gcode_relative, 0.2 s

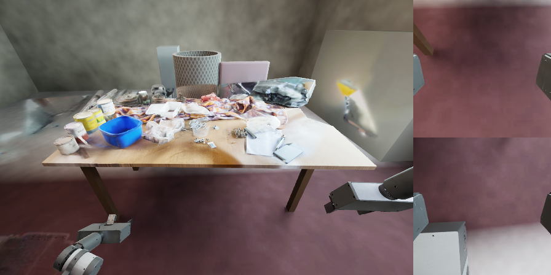R 453 -413 103, 34 -2 -94, -5 -100 1, 86. L 562 401 -169, 72 1 -69, 2 -100 1, 86. Base. Camera 143 2 574, 83 1 -55, 1 -100 -1

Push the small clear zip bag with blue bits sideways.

T1 G91 G1 X-0.6 Y-0.5 Z-0.3 A0.0 B0.1 C-0.1 S86.0
T2 G91 G1 X-0.1 Y0.1 Z-0.3
M100 (base) 1.9 0.0 0.0
